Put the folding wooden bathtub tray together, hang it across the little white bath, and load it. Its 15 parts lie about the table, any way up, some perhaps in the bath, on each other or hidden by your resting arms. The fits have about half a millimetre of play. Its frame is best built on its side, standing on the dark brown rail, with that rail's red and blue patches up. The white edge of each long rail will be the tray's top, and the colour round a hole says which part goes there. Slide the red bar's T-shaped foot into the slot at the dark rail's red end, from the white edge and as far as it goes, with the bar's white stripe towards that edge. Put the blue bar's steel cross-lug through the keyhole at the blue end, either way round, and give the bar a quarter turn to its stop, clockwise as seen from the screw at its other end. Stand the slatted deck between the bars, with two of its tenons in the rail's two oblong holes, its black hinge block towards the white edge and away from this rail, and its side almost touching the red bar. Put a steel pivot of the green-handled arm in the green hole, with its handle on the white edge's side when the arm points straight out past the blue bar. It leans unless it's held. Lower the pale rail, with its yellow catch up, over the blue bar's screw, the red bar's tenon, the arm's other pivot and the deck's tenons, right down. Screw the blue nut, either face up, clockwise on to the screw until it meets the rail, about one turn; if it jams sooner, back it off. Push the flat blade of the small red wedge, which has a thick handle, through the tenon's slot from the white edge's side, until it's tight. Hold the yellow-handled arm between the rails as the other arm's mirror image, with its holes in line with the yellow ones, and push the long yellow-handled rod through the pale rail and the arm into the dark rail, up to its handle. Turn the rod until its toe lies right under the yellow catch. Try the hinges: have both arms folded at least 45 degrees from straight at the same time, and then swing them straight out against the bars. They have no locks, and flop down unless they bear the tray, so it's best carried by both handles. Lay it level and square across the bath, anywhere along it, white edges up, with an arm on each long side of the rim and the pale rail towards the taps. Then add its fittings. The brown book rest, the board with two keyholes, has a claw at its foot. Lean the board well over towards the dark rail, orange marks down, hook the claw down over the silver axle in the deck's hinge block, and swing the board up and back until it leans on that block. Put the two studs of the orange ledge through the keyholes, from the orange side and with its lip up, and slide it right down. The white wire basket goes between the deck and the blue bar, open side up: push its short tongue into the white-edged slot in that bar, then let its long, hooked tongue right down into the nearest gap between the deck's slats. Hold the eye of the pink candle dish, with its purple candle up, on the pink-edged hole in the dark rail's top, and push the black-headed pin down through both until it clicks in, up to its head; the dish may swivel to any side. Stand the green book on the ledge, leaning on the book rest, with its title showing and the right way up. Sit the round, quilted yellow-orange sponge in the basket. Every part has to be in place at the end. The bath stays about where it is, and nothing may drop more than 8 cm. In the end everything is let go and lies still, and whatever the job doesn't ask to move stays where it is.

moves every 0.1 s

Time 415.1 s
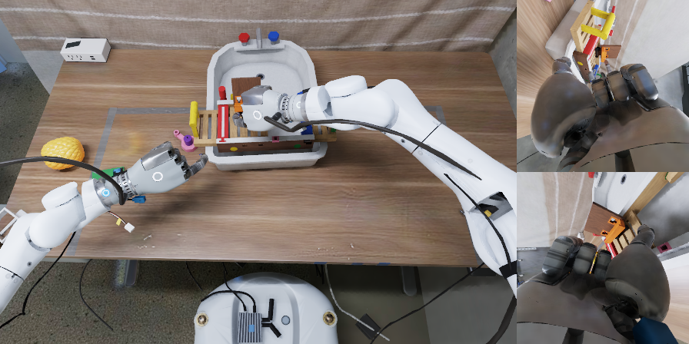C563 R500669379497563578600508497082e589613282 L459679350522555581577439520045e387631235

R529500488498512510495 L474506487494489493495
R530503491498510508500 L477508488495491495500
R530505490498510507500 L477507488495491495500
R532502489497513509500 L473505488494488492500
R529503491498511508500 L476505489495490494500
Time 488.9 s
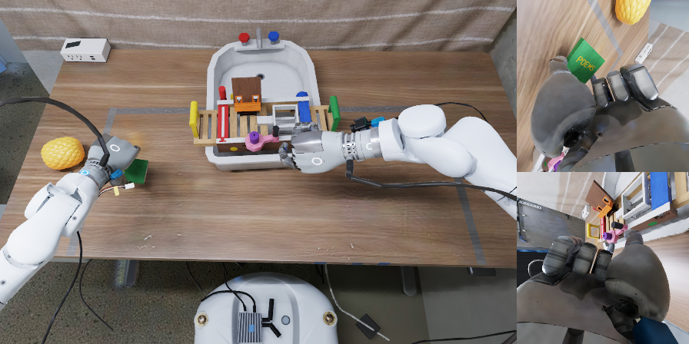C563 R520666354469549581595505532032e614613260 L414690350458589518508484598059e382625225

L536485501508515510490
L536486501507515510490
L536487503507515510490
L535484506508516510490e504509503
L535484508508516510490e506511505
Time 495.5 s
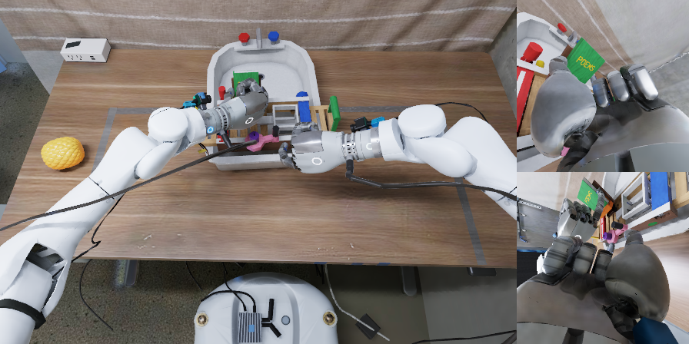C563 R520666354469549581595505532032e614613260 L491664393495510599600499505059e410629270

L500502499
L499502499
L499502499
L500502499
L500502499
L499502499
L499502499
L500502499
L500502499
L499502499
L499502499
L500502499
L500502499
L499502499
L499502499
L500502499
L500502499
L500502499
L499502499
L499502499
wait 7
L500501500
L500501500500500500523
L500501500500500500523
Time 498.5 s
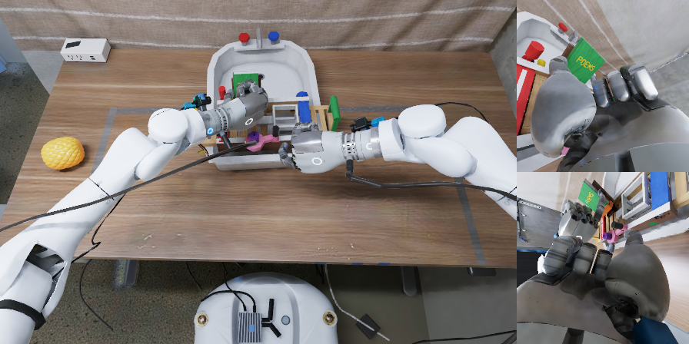C563 R520666354469549581595505532032e614613260 L490665393495510599600499505066e410629269

L500500500500500500519
hold
hold
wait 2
L501499491
L502498481
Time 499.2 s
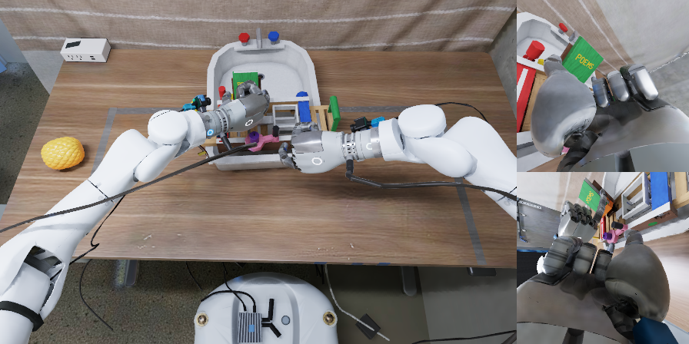C563 R520666354469549581595505532032e615613260 L490664391494510599600499506076e408629268

R512498500500500500506 L500497473500499499500
R524496500500499500506 L496496470499498498500
R530495502500500500509 L482498477497494495500
R529496502500500500506 L471499486495489493500
R521498501 L472500494496490494500
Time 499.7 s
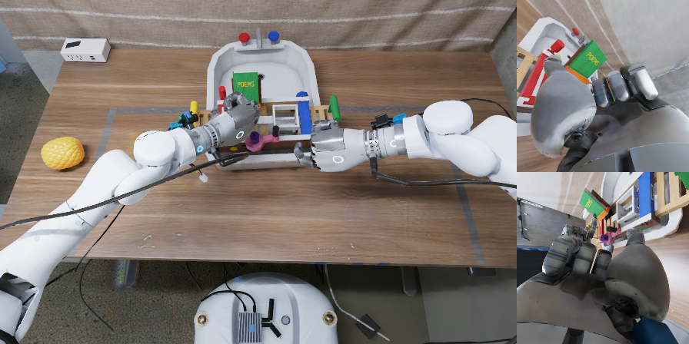C563 R530663353468549581594506534042e618610256 L482664381485516597598492517076e400630259

R522499501501500499506 L473499495496491494500
R524498501501500499506 L468500495495489492500
R522498501 L471499496496491494500
R521498501500500500507 L471500496496491494506
R523498500500500500507 L468501495495489493506
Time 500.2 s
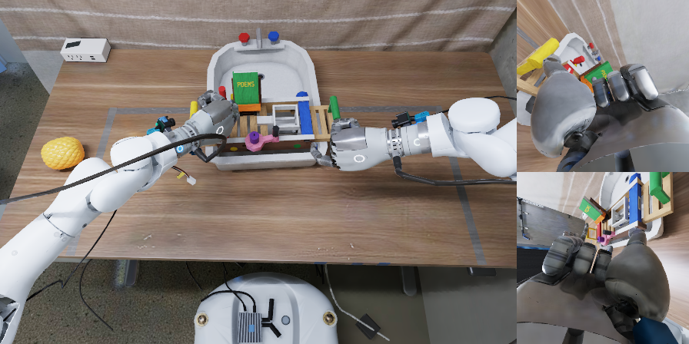C563 R540661353467548581594505535051e621608253 L468664379471528592592483534079e395630253

R522499502 L472501496496490494500
R522498501500500500506 L472501496496490494500
R524497500500499500506 L468501495496489492500
R522498501 L471500497497490494500
R511500502 L471502497496490494500
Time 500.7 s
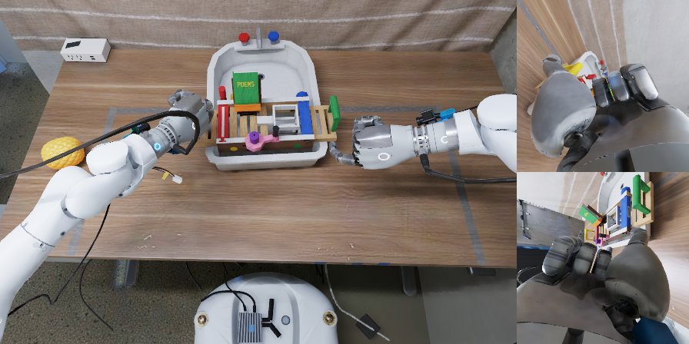C563 R550660353467548581593504535057e622606250 L453665378459539582582477552081e391629248

R503502500 L469503495495489493500
L471502497496491495500
L471503497496491494505
L466504496495488492505
L468504497496489494500
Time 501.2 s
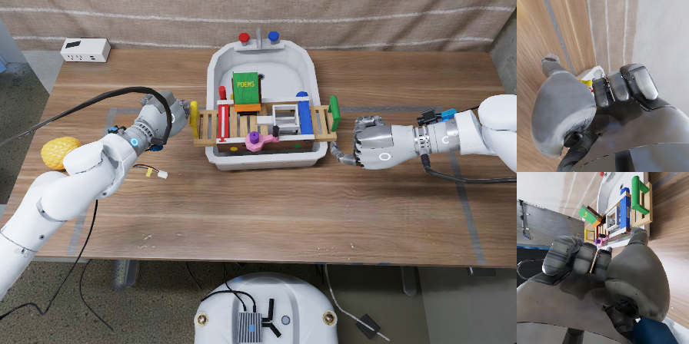C563 R550660353467548581593505535057e623606250 L439667376450551570568474568084e389628244

Re501495500 L469504497496490494500
Re501494500 L466506496495489493500
L468504497496490495500
R500498502 L469505497496490494500
R500498501 L466507496495488492500
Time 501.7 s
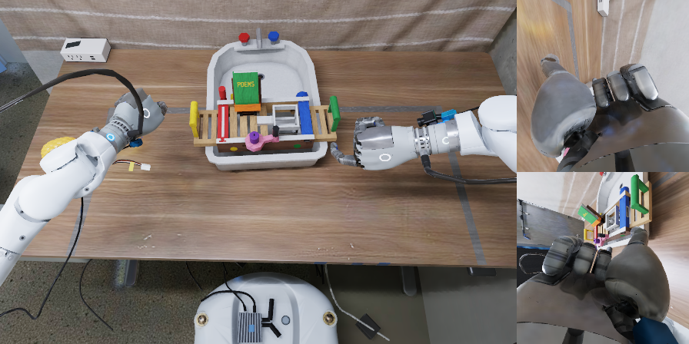C563 R550660353467549581593505536057e623604250 L425670375446563556552473581085e387627241

L468506497496489494500
L469506497496490494506
L466508496495489493506
L467506497496490495500
L468506497496489494500
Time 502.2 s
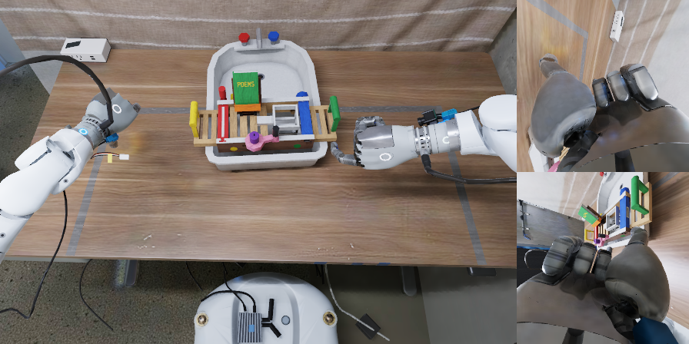C563 R550660353467548581593505535057e623604250 L411673373444572542536476590089e386627239

L467508496495488493500
L469507497496490494500
L470508497496490494500
L466509496495488493500
L469508497496490494500
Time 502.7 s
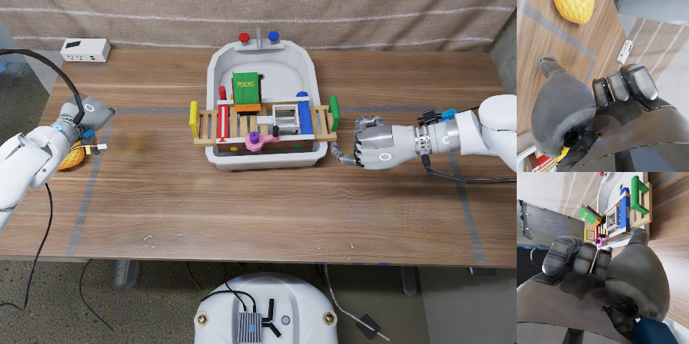C563 R550660353467548581593505535057e623604250 L394679371448582522514483597089e386626240

L469506499497490493500
L467508497496488492500
L470507497496489494500
L470507498496490494500
L470509498496490493500
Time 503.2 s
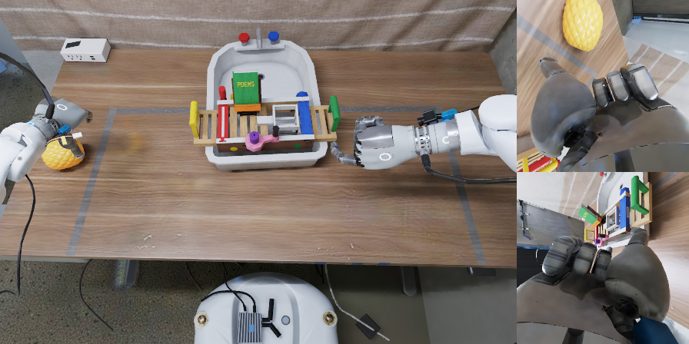C563 R550660353467548581593505535057e623604250 L380684370455589507495490599089e387626242

L470509498496490494500
L483505500498494496500
L488503500499495497500
L487504499498495497500
L486504499498495497500
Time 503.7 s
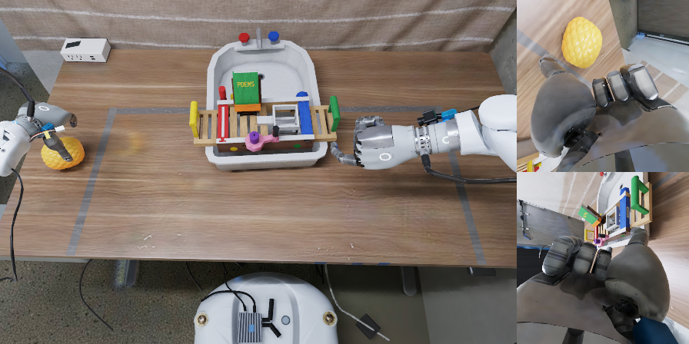C563 R550660353467548581593505535057e623604250 L371687369460592498483495599089e388626246

L489502500499496497500
L491502500499497497500
Re501495501 L492503500499498498500
Re501494501 L493502500499498498500
L494502500499497498500
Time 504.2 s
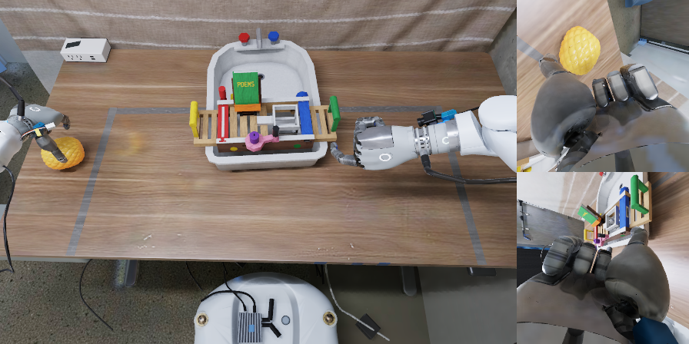C563 R550660353467549581593505535058e623603250 L367688369464593494479498598089e389625248

L493502500499497498500
L495501501
L498500501
L501499502
hold
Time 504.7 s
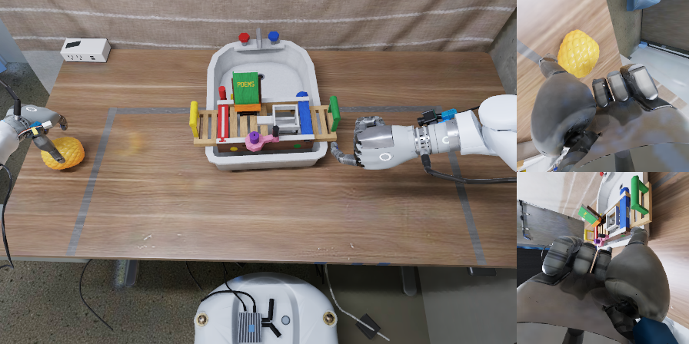C563 R550660353467549581593505535058e623603250 L365689369465593492477500597089e390625250

hold
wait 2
L498508502498495505500
L497516503495490510500
L502519504495491510500
L503517504496494507500
